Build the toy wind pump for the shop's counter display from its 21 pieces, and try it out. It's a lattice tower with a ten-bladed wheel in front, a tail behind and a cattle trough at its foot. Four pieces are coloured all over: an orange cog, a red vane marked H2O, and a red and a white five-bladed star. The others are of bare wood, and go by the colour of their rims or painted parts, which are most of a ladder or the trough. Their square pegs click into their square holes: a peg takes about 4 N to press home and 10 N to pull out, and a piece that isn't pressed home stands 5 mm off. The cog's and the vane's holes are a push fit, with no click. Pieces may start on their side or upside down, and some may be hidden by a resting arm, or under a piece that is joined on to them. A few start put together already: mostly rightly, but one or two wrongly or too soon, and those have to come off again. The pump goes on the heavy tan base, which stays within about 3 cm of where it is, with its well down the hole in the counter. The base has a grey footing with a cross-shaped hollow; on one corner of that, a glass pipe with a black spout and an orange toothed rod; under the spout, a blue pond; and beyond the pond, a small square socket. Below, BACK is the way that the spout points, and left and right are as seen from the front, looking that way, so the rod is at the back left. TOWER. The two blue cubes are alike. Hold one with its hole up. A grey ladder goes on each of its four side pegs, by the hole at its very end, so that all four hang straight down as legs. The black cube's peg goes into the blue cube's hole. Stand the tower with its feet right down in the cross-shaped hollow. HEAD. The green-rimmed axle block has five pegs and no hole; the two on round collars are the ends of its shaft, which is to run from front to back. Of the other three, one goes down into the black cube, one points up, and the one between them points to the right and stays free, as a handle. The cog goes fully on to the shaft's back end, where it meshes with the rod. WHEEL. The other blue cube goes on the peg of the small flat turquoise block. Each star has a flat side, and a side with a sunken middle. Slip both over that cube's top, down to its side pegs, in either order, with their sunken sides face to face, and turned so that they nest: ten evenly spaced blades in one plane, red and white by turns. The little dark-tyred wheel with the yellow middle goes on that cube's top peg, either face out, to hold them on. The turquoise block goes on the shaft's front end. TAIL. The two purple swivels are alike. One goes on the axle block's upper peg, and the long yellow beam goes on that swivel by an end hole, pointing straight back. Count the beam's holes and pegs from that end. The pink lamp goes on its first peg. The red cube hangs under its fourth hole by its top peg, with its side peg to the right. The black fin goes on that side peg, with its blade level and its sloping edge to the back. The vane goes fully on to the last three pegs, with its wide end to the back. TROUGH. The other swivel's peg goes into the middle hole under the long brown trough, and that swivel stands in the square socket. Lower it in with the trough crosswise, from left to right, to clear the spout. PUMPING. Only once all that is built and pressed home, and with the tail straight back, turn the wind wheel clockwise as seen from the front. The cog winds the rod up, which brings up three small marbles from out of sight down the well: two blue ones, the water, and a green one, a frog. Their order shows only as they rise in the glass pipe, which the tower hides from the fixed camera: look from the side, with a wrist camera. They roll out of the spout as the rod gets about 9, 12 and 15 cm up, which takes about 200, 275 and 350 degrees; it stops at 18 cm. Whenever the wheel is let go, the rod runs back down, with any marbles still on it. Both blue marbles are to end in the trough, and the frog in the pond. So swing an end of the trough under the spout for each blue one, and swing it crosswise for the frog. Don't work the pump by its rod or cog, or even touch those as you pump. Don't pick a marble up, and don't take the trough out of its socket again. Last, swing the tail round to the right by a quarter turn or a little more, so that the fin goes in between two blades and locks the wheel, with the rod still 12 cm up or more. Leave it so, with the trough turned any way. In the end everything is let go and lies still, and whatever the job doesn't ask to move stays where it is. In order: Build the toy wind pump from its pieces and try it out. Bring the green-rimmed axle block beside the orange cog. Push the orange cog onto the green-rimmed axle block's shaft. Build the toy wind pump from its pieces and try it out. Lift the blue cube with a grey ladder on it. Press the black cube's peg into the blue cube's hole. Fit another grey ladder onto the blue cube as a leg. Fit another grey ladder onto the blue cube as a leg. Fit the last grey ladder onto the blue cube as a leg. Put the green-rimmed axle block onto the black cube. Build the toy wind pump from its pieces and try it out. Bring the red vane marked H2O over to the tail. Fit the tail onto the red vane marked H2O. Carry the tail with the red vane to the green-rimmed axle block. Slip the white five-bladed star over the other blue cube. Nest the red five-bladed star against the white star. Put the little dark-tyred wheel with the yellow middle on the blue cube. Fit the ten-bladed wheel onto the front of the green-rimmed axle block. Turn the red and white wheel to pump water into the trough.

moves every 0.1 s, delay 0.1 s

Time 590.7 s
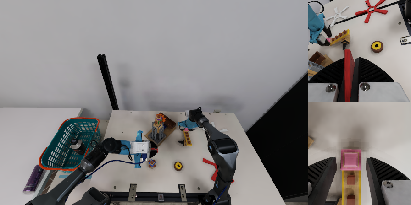C546 R569706381498598519600503497046 L508658318582555516499529404006

R500511502
R500511502
R500510502
R500508502
R500506501
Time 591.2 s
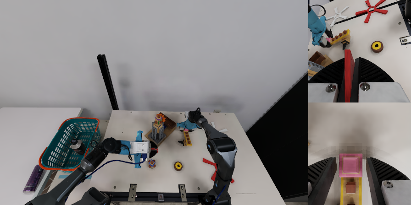C546 R569710381498598519600503497046 L508658318582555516499529404006

R500505501
R500504500
R500503500
R500503500
R500503500
R500503500
R500503500
R500503500
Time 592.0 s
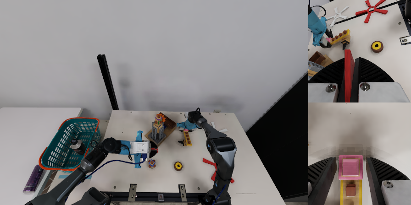C546 R569710382498598519600503498046 L508658318582555516499529404006

hold
hold
hold
hold
hold
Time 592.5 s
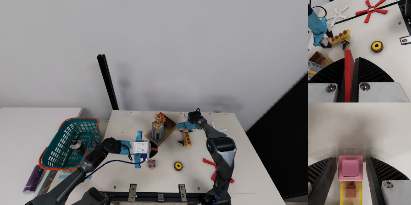C546 R569711382497598519600503497046 L508658318582555516499529404006

R500500500500500500460
R500500500500500500460
R500500500500500500468
R500500500500500500469
R500500500500500500469
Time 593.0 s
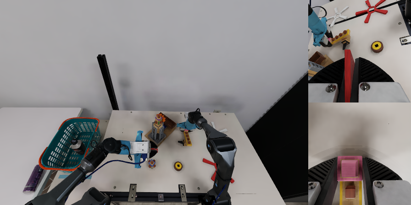C546 R569711382497598519600503497031 L508658318582555516499529404006

R500500500500500500469
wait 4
R500491500
R500482500
R500473498499502500490
R501465497500503500490
R501469490500510501490
R501476484499516502490
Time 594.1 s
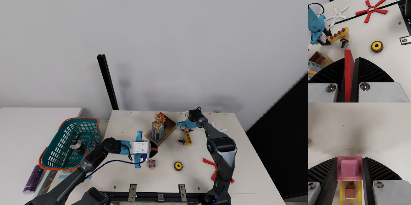C546 R570705380498599517600503493031 L508658318582555516499529404006

R502484478499521502490
R503491473497523502490
R504493471497524501490
R504493472498523500490
R505493472498523500490
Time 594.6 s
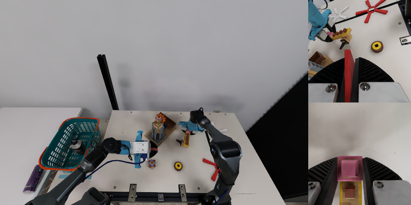C546 R571703370500599514591506460031 L508658318582555516499529404006

R505493473499524499490
R505493472499524499490
R506493472499524499490
R506494472499524499490
R507494472499524498490
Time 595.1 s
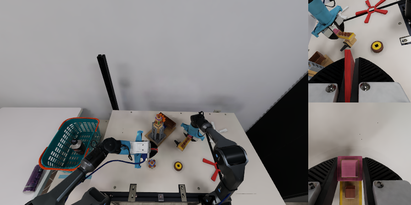C546 R572703359504599511571505430031 L508658318582555516499529404006

R507495472499524498490
R508495471499524497490
R509496471500523497490
R509496471500523497490
R509496471500524497490
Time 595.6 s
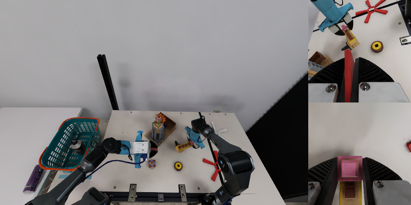C546 R574703347509599507543503410031 L508658318582555516499529404006

R509496474500522496490
R507495480500516497490
R507495483501513497490
R506495485501511497490
R506496485501510497490
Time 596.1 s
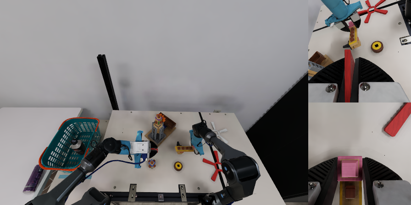C546 R575704339512599505518502402031 L508658318582555516499529404006

R505496487500509497490
R505495489500506497490
R505495490500505497490
R505495489500506497490
R505496488500506497490
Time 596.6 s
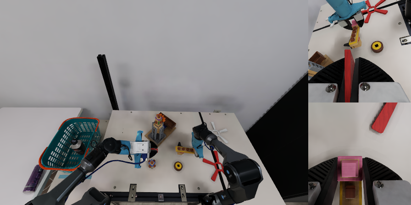C546 R576704335514599503506503400031 L508658318582555516499529404006

R505496491500504498490
R504495494
R503495496
R503495496
R503495496
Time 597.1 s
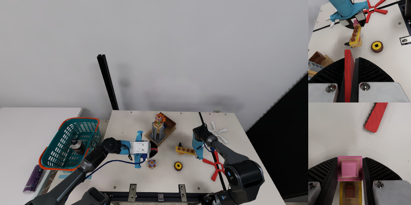C546 R576704334515599503502503400031 L508658318582555516499529404006

R503495497
R503495497
R503495497
R503495497
R502495497
R502495497
R503496497
R503497498
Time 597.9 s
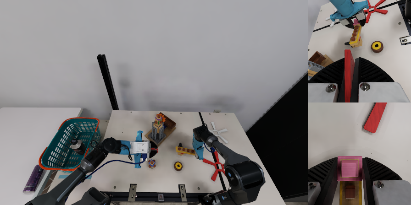C546 R576704333515599503502503400031 L508658318582555516499529404006

R502497498
R502497498
R502497498
R502497498
R502497498
R502497498
R501498499
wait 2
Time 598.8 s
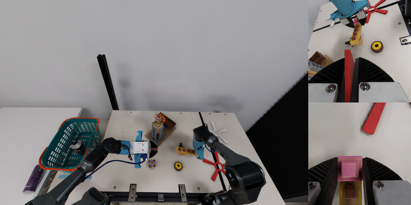C546 R577703333516599503502503400031 L508658318582555516499529404006

hold
R500506500
R500510500
R499512501
R499513503
R498513503
R499514502500501501490
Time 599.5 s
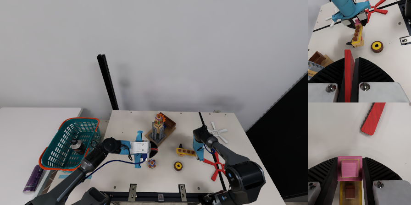C546 R577706332516599503502503400031 L508658318582555516499529404006

R499513502
R499513502
R499513502
R499510502
R499507502
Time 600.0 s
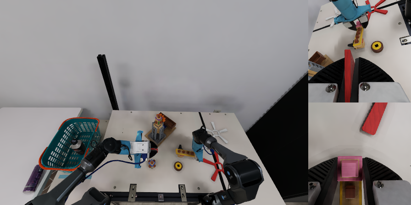C546 R577709332516599503502503400031 L508658318582555516499529404006

R499506502
R500505502
R500505502
R500505502
R500505502
R500505502
R500504502
R500502501
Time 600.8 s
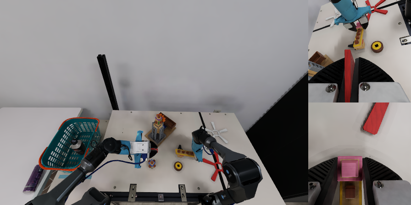C546 R577710333516599503502503400031 L508658318582555516499529404006

hold
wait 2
R500501500500500500517
R500501500500500500517
R500500500500500500514
hold
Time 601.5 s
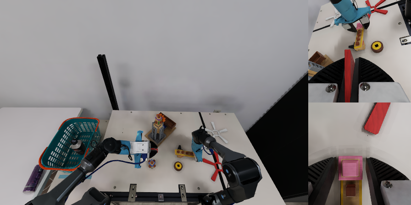C546 R576710333516599503502503400047 L508658318582555516499529404006

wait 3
R501492499
R501483499
R500472500500500501500
R498464501502500502500
R490467500504499508500
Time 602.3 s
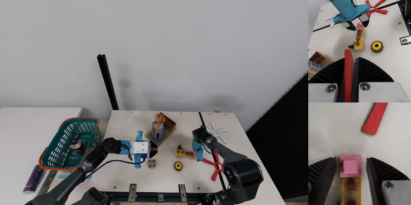C546 R577704333516599503502503400047 L508658318582555516499529404006

R484472498505499514500
R475479497506499520500
R468483496506499523500
R475489497505498517500
R476492497504499515500
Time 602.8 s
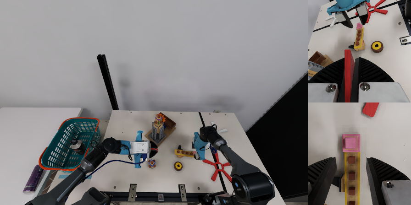C546 R569697332494599510501510400047 L508658318582555516499529404006

R477492498504499514500
R477492498504500515500
R480492499504500513500
R483492500504500511500
R485492501504501509500
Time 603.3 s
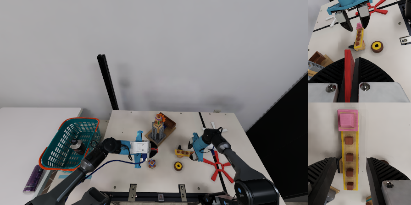C546 R563696331479597513499513401047 L508658318582555516499529404006

R487492501504501508500
R488492501504501508500
R488493501504501508500
R489493501504500506500
R491494501503500505500
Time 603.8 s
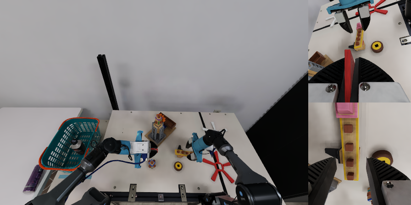C546 R559694331471594516496516401047 L508658318582555516499529404006

R493494502503500504500
R495494502502500503500
R496495502502500502500
R497495502502500502500
R497495502502500502500
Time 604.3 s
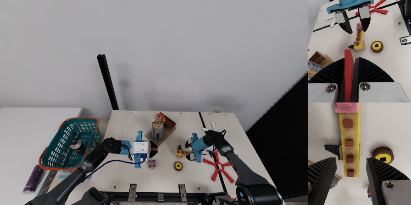C546 R558694331469594517496516401047 L508658318582555516499529404006

R497495502502500502500
R497495501
R497495501
R497496501
R498497501
R498497501
R498497501
R498497501
R498497501
R498497501
R499497501
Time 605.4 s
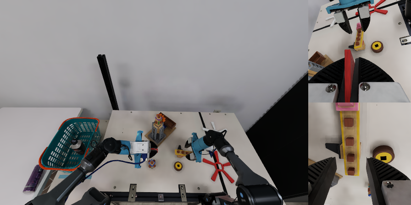C546 R557693331468593517495517402047 L508658318582555516499529404006

R499498501
hold
hold
R496507502
R493514504501500500500
R492519504
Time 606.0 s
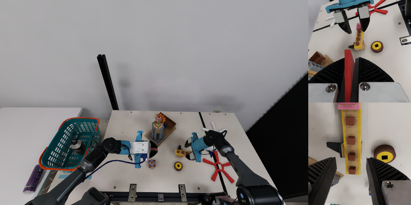C546 R557694332467592520495519402047 L508658318582555516499529404006

R492521502
R493519501
R494515501500499500500
R495513500
R495513500
